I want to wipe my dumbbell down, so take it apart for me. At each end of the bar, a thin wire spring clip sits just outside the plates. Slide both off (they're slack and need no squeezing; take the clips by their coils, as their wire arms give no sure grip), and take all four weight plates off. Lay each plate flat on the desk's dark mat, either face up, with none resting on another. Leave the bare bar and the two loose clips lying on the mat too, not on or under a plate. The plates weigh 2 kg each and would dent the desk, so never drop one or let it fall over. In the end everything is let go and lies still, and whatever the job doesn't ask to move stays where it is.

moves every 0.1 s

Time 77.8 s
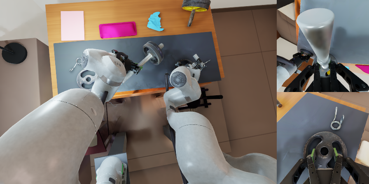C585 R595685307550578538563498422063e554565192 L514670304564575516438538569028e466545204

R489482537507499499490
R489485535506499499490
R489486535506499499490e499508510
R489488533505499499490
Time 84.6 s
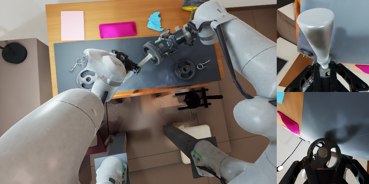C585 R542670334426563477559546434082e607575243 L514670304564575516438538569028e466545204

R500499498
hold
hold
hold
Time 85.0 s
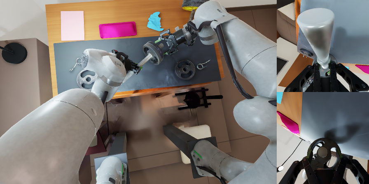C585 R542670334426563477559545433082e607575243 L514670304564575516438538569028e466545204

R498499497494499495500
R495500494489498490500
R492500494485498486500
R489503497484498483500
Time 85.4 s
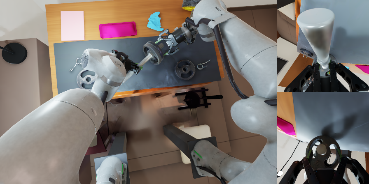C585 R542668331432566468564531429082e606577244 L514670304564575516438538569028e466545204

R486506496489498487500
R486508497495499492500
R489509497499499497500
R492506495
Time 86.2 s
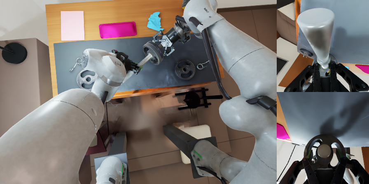C585 R536670328438568461567520429082e602583244 L514670304564575516438537569028e466545204

R496501496
R498501497
R499500498
hold
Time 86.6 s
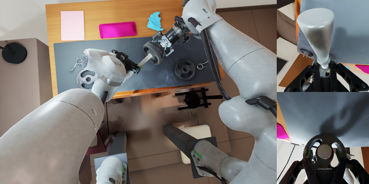C585 R535670327439569461568520429082e602583244 L514670304564575516438537569028e466545204

hold
R499499497
R499498496
R499497496
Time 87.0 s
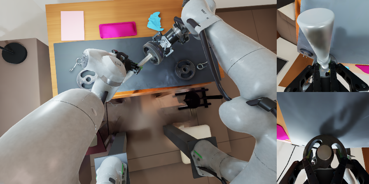C585 R535671327439570462567520429082e601581244 L514670304564575516438537569028e466545204

R499497497500500501460
R499498498500500501460
R499500499500500501460
R498501500501500501460
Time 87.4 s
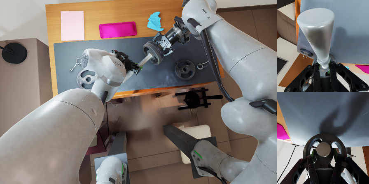C585 R535670327439570463566520428063e601579243 L514670304564575516438537569028e466545204

R499502499500499501460
R499502499500499501460
R499502499500499501460
R499502499
R499502499
R499502499
R499502499
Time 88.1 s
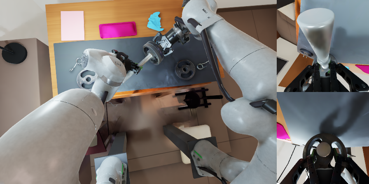C585 R535670327438570463566520428063e601579243 L514670304564575516438537569028e466545204

R499502499
R495488504503501503490 L499500499
R490475509505502506490 L499500498
R488469511506503507490 L498499498
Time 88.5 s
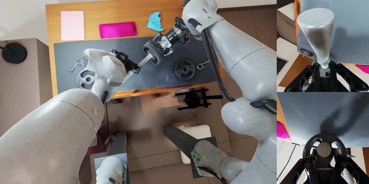C585 R535670327437569463567523429063e601579243 L514670304564575517438537569028e466545204

R490459515506504509490 L497500497
R491449520506504510490 L497500496
R496449524506504510490 L497499496
R501449528506505510490 L498500496
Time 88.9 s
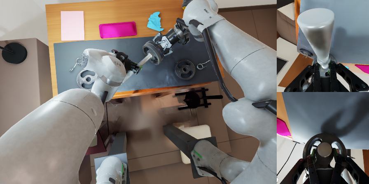C585 R534670327435568465566528431063e601578243 L514670304564575517438537569028e466545204

R506449532507505511490 L498500496
R510449535507506511490 L498500495
R512449536507505511490 L498500495
R510449535506505512490 L499500495
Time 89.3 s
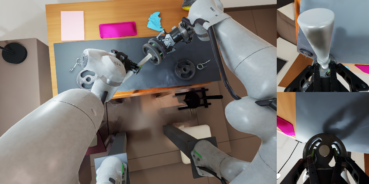C585 R540669333432567470564535432063e604578244 L513670304564575517438537569028e466545204

R508448533506504512490 L499500496
R505449532506503512490 L499500496
R504448533506503512490 L500499497
R504448534506503512490 L500499498
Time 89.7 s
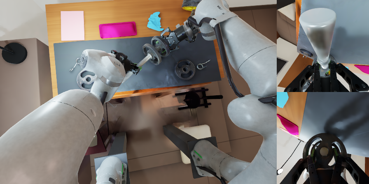C585 R545669337429565474562541433063e607579245 L513670303563576517438537569028e466544204

R505448535506503512490 L501499499
R507448535506503513490 L502499499
R507447535506503513490 L503499500
R508446535506502513490 L503499500
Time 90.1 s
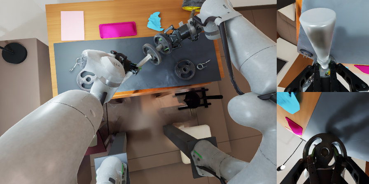C585 R549670342426563478560548435063e610582246 L512670303563576517438537569028e465544204

R511444538507502514490 L503499500
R515442542509502515490 L503499500
R517438541509503511490 L503499500
R512439534506503509490 L503499500
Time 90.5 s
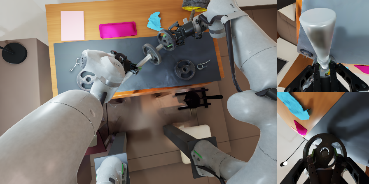C585 R555669348423561483557555439063e614587248 L512670303563576516438537569028e465544204

R511435529506504504490 L503499500
R514433524508505497490 L503499502
R519431521510507489490 L504499503
R515433516508506491490 L504499503
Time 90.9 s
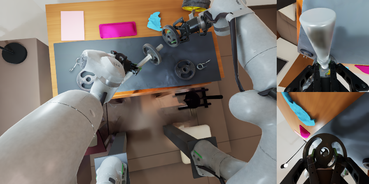C585 R562667355427567491558555440063e615584247 L513670303564575516438537569028e465544203

R521431507509507487490 L504499504
R526430501509507486490 L505499505
R537439499511508482490 L505499505
R543445497512509481490 L505499505
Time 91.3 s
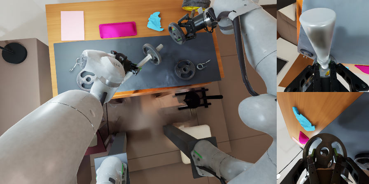C585 R571663356440580501565549442063e611572243 L513670303564575516438537569028e465544203

R533448497509508487490 L505499505
R533452496509507487490 L505499505
R535454498510507487490 L505499505
R530454502511506488490e501456472 L505499505
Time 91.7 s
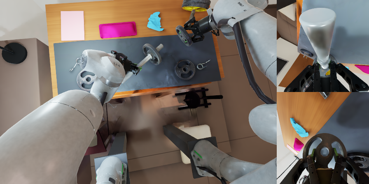C585 R583665354455589509570541441063e608562237 L513670303564575516438537569028e465544203

R533453504512507487490 L504500504
R536451505513507486490 L504500504
R531449507512507488490 L504500504
R534449508513508486490 L504500504
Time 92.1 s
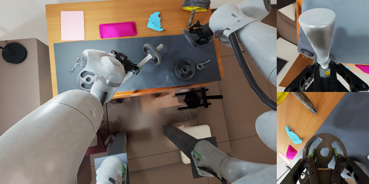C585 R595668352471594517573534441063e606557234 L513670303564575516438537569028e465544204

R536449510514508485490 L503501504
R529448512513508487490 L502501503
R530450513514509486490 L501502502
R532451515515509484490 L499502501
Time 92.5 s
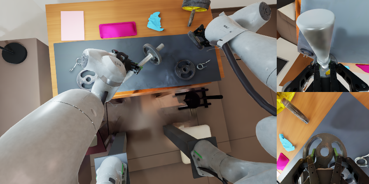C585 R607670351488596525576525440063e603554231 L514669304564575517438537569028e466545204

R533453517517510481490 L499502500
R531454519519510479490 L499502500
R522464520520510479490 L499502500
R514475524520509478490 L499502500
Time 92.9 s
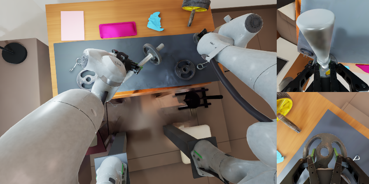C585 R619672349511593534575514436063e595555228 L514669304564575517438537569028e466545204

R505484527520508478490 L499502500
R499490530521507476490 L499502500
R496492531520506475490 L499502499
R494489531520505475490 L499502499
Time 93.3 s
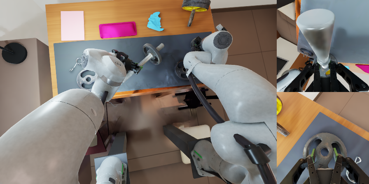C585 R621681346534585539572503430063e580566227 L514669304564575517438537569028e466545204

R492479533518503481490 L499502499
R494478531514501487490 L499502499
R496479528510500494490 L499502499
R496479527507499497490e502504503 L499502499
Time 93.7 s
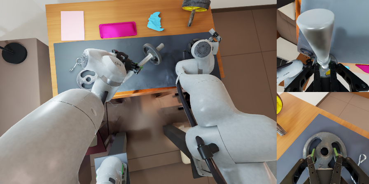C585 R621685346546578543570498428063e568577223 L514670304564575517438538569028e466545204

R496480526506499499490 L499501500
R496483525506499499490
R496486523505499500490
R496488522505499500490
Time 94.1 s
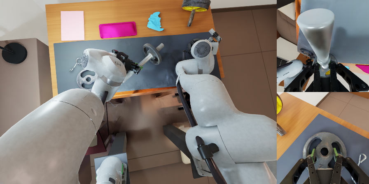C585 R621685346546577543569498428063e568577223 L514670304564575516438538569028e466545204

R496491521504499500490
R496493520504499500490
R496496518503499500490
R496496518503499500490
R496496518503499500490
R496496518503499500490
R496496518503499500490
R496496518503499500490
R496496518503499500490
R496496518503499500490
R496496518503499500490
R498497509503499500520
R500497500503499500520
R500481500503499500520
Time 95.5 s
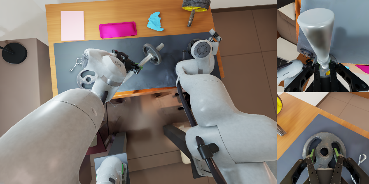C585 R621685346547577543569498428074e568577223 L514670304564575516438538569028e466545204

R499466500503499500515
R490454501501499502500
R484448499499499505500
R468457496494498511500
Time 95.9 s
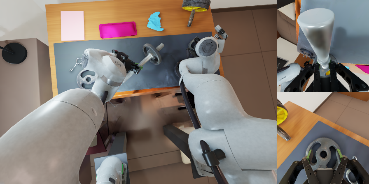C585 R623675347547576545569500428083e569572221 L514670304564575516438538569028e466545204

R458468494490496516500
R449477494488495521500
R445483496487494524500
R443484500487494526500
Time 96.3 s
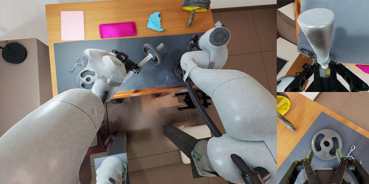C585 R612672342532588535571502430083e577559220 L514670304564575516438538569028e466545204

R443482505488494526500
R443480508488495526500
R444480509489495525500
R444481509489495525500
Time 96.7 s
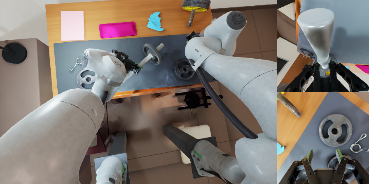C585 R598670340508597522573509433083e588552222 L514670304564575516438538569028e466545204

R445482509489495525500
R446482509488496524500
R447482510488496524500
R448482511489496524500
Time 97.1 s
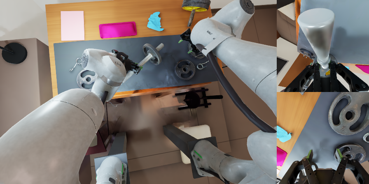C585 R583668338483598507573517434083e595552226 L514670304564575516438538569028e466545204

R450483512489496523500
R451486513489496522500
R452490514488497522500
R453493515488497522500e521539533
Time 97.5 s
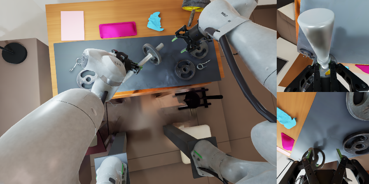C585 R569663336460591492571525434083e600555231 L514670304564575517438537569028e466545204

R454495516488496522500
R454494516488496522500
R455493516487497522500
R457496513488497520500
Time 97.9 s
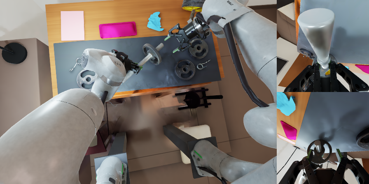C585 R555662334442578478568532434083e605565238 L514670304564575517438537569028e466545204

R459500511489498517500
R464507506492499512500
R469511503495501508500
R475510501496502504500
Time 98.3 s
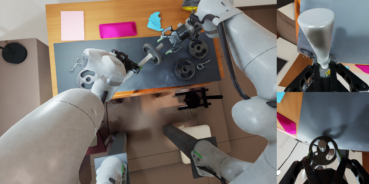C585 R545665332433568470566536433083e606574243 L514670304564575517438537569028e466545204

R481507501498502502500
R485505503
R488504504
R490505504
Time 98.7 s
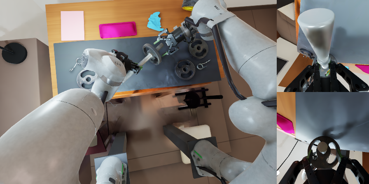C585 R541668330432566469566536433083e605576243 L514670304564575517438537569028e466545204

R492505503
R493505503
R493504502
R493504502
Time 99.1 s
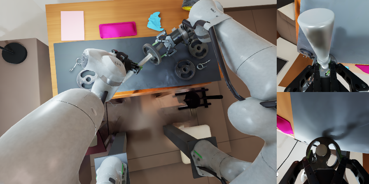C585 R539670329432566469565535433083e604576243 L514670304564575517438537569028e466545204

R494502503
R496499505
R497497506
R498496507
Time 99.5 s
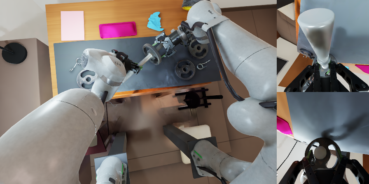C585 R538671328432566469565535433083e603576243 L514670304564575517438537569028e466545204

R498496507
R498496507
R498495506
R499495504
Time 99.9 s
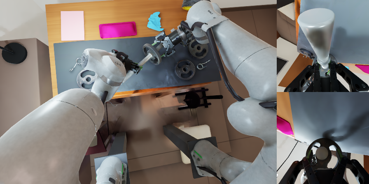C585 R537671329432567470565536433083e603576243 L514670304564575517438537569028e466545204

R500495503
R501495502
R501496502
R501498501
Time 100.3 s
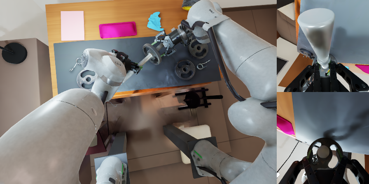C585 R537670330431567471564536432083e603575243 L514670304564575517438537569028e466545204

hold
hold
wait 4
R497500495502499502500
R493498490504499504500
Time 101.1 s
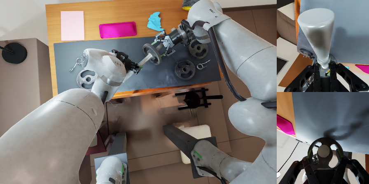C585 R537670330431566471563536432083e603575242 L514670304564575517438537569028e466545204

R490498486504499504500
R489498484504499503500
R491498485503499502500
R492498486503499502500
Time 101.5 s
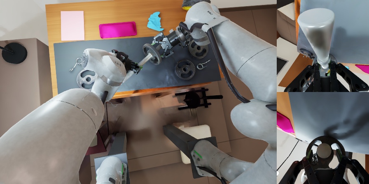C585 R534670327430565471563538433083e603573242 L514670304564575517438537569028e466545204

R493499488503500502500
R493500489503500501500
R494500489503500501500
R495500491503500501500
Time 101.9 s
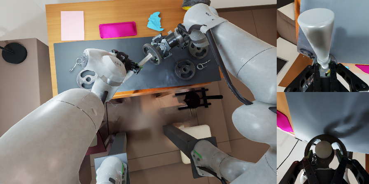C585 R532670325430565471563538432083e602571241 L514670304564575517438537569028e466545204

R497499493503500501500
R499499494503500501500
R500499495503500502500
R500500496503500502500
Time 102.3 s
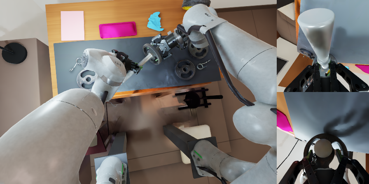C585 R531669324430565471563538432083e602570240 L514670304564575517438537569028e466545204

R500500496503499501500
R501500496
R500499497
hold
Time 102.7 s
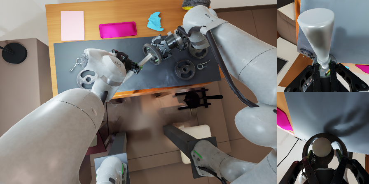C585 R531669323429565472563540434083e602569239 L514670304564575517438537569028e466545204

R500500500500500500460
R501501500500500500460
R501502500500500500460
R500502499500500500460
